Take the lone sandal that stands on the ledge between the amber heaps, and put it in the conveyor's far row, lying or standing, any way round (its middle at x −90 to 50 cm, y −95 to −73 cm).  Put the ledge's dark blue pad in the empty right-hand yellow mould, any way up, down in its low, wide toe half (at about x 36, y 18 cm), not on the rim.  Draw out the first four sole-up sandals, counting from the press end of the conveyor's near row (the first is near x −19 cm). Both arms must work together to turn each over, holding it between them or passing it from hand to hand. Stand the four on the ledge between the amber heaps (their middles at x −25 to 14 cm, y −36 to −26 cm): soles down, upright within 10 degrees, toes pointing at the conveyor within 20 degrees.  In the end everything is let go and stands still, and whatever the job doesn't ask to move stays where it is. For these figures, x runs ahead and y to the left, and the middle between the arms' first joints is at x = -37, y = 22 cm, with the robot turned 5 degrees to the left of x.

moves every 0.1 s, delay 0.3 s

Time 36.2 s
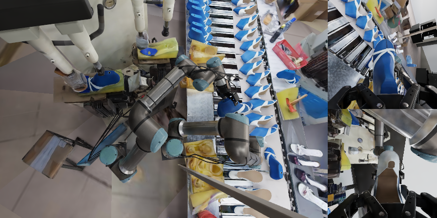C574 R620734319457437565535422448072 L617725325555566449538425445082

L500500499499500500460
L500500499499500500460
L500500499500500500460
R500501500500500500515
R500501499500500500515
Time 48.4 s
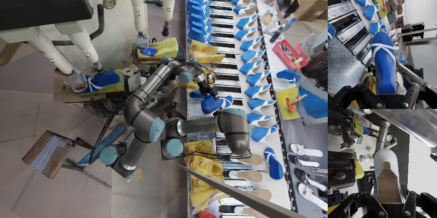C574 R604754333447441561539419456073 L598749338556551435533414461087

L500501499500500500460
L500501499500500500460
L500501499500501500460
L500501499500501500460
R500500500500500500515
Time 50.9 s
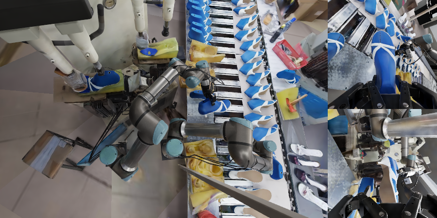C574 R634779307425496566511401507087 L599763338537574445526434429052

R555530426453514477500 L502531504520516507490
R555529425453516478500 L502531505520516507490
R556528424454517478500 L502531506519516508490
R556527424454518477500 L502530508519515508490
R556526425455519477500 L502530509518515508490
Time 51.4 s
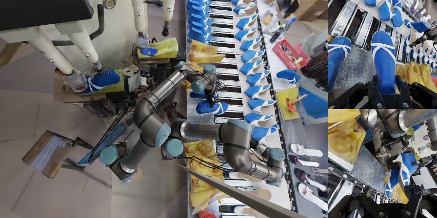C574 R649788287436546562492416554087 L599772338524587456517452414052

R555525426456521476500 L501530512517514508490
R555524428457522475500 L501530514517513508490
R552524431459522475500 L501531517516511508490
R550523435460522475500 L500531521516509507490
R544525443465520477500 L499530527514505506490
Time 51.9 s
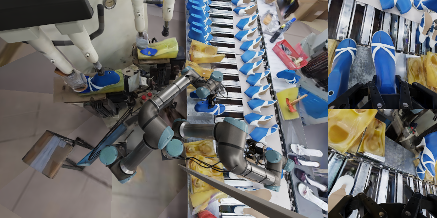C574 R665797264461583540490453588087 L600782340510595471506471405052

R538527451470518479500 L498530532514502506490
R526533466479513485500 L499530527510501504490
R515539478487509490500 L499530520507500503490
R507533488493505495500 L500523512504500501490
R503525495497502498500 L500516506
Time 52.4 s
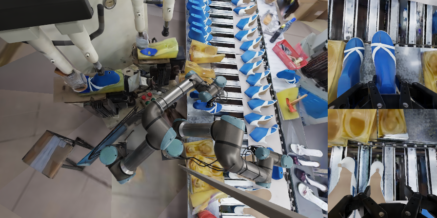C574 R679805246488599509504492600087 L600791347501599486499486401052

R501516498 L499510502
R500510499 L499506501
R500506500 L499503501
R500504500 L499502501
R500503500
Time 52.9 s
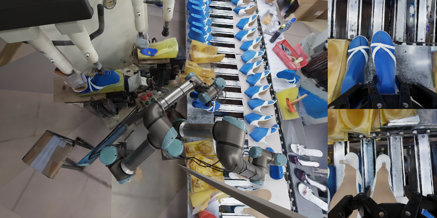C574 R682812241495600501509500600087 L600797351500600490499490400052

R500502500
hold
hold
hold
hold
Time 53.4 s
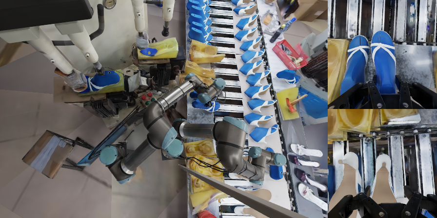C574 R682814241494600501509500600087 L600798351500600491499491400052

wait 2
R499520494499500499500 L500510499
R498541487499499499500 L500521498
R497553487 L500528498
R497559489 L500532498
R497552493 L500528498
R497543496 L501523499
R498531498 L501516499500500500535
R498521498 L501510499500500500535
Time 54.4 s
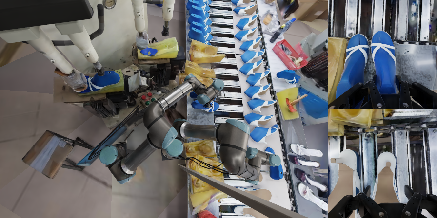C574 R681824239495600500508501600087 L599803351500600491499491400052

R499512499500500500460 L500505499500500500535
R499506499500500500460 L500503498500500500535
R500503499500500500460 L500495499500500501533
L500487500500500501519
R500493499500500500460 L500472501500500501505
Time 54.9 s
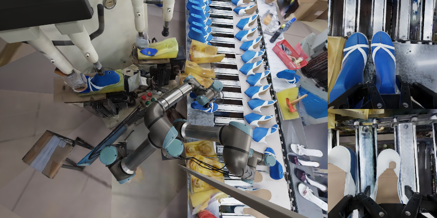C574 R681833239495600500508501600087 L600807351500600491499491400061

R500485498500500500460 L501458503
R500471499500500500460 L501444504
R500456499500500500460 L501434505
R502439499 L498432505498498499500
R502429499 L495433505496497498500
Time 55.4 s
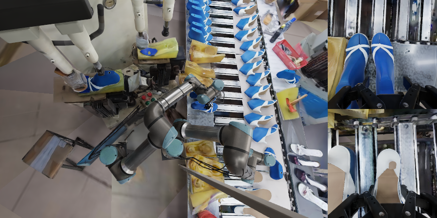C574 R680833239495600500508501600071 L599802351500600491499491400087

R502422499 L491439504494495497500
R502417499 L488445502492493496500
R494420508504498502490 L486451501490491495500
R486424516509495505490 L484456501488489494500
R472433531517491510490 L483460500486488494500
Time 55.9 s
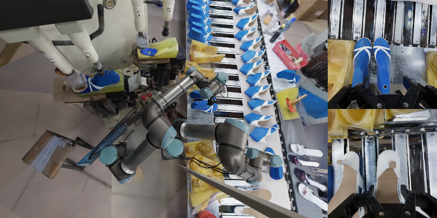C574 R680817238495600500508500600071 L599783353501599488501488401087

R460441543524487514490 L481463500485487494500
R447449555531484517490 L480466500484487494500
R438454564535483519490 L480467500484486494500
R430459571539482520490 L479469499483486494500
R425461576541482521490 L479471499483485494500
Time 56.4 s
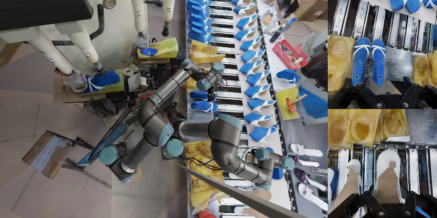C574 R675797245486598511501489599071 L594770353508597476511475404087

R423463579543483522490 L478473498482485494500
R421465581544483522490 L478474498482485495500
R422465582544484522490 L478474498481485495500
R422467583545485522490 L478475498481485495500
R422468583545486522490 L479475499481485495500
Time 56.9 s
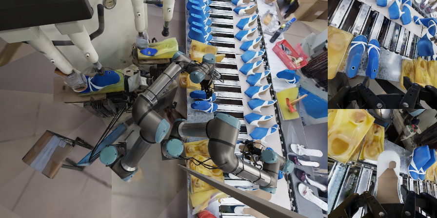C574 R654786266461581543490450586071 L588760354519591462523458412087

R423468582545487522490 L479476499481485495500
R425468580545489523490 L479476499481485496500
R426468578545490523490 L479477499480485496500
R428469576545491524490 L480478498481485496500
R429469573544492525490 L480478498481486496500
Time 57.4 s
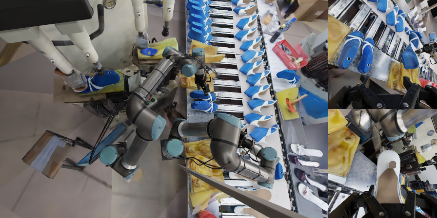C574 R631777291438544565494415552071 L581753353530581449533441426087

R431470570543494526490 L481479499482486496500
R433470566542495527490 L482480499482487497500
R437472561540496528490 L483482499483488497500
R441473556537497528490 L485483499484489498500
R448477547532498525490 L487485499486490498500
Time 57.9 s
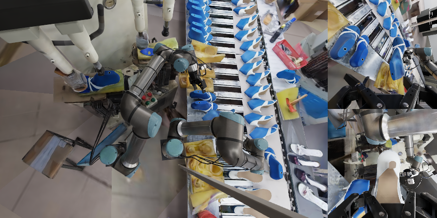C574 R609768314426495567514401508071 L575746353541568440540427445087

R455480541527498522490 L489487499488491498500
R469486528518499516490 L492491499492494499500
R480491518511500510490 L495495499495496499500
R489494510506500506490 L497497499497498500500
R495496505503500503490
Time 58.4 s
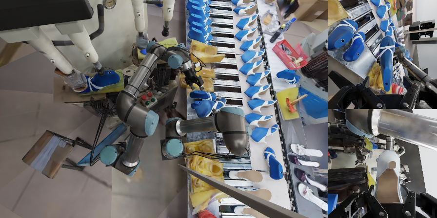C574 R592761330431453554538412473071 L571741353550557435544419462087

R498497502
R499498501
hold
hold
hold
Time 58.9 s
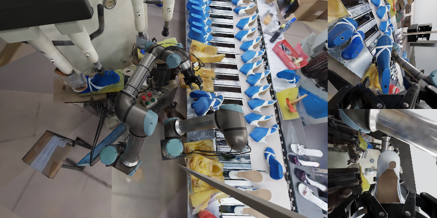C574 R588759333434445551544417466071 L569740353552555434545417466087

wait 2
L508507495499500501500
L515513489498501502500
L526525475
L535536462
L536539458
L535538457
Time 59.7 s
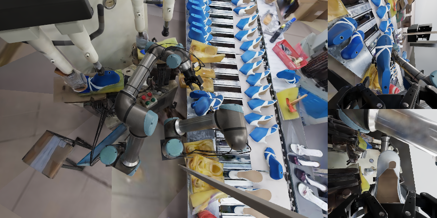C574 R588759333434444550545417466071 L571740352551555434545417466087

L529529463
L523524470
L516516478
L511511485
L506506491501500500460
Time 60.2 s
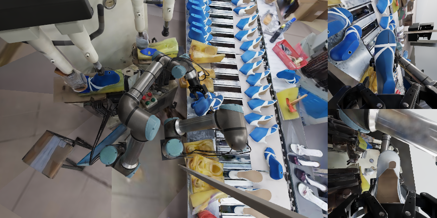C574 R588759333434444550544417466071 L580751341550555433546418467087

L504503495501500500460
L502501497501500500460
L501501498
L501500499500500500460
L500500499500500500460
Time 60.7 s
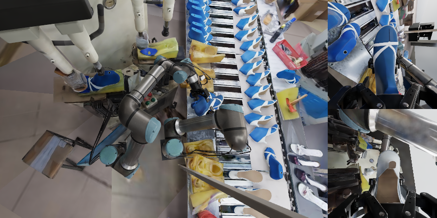C574 R588759333434444550544417466071 L583754337550555433546418467082

L500500500500500500460
L500500500500500500460
R500500500500500500516 L500500500500501500460
R501500500500500500516
R504503497500500500516
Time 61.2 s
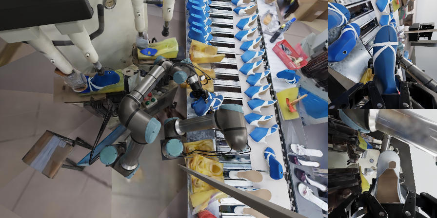C574 R588759333434444550544417466071 L584754336550555434546418467051

R508507495500500500516
R518515487500500500515
R526524480
R537534472 L502502499502501500490
R546541465 L503505497504503501490
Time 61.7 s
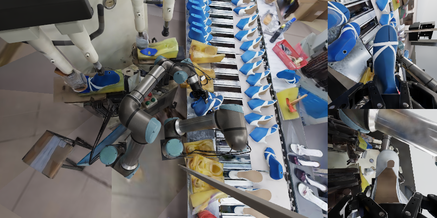C574 R589759333434444550544417466087 L583754336550555433546418466051

R552544457495500497500 L505509493508506502490
R555545450490500493500 L506512490511509503490
R556544443482500488500 L508515488513512504490
R557542437475501483500 L509517487515514505490
R557540432468502479500 L510520485517516506490
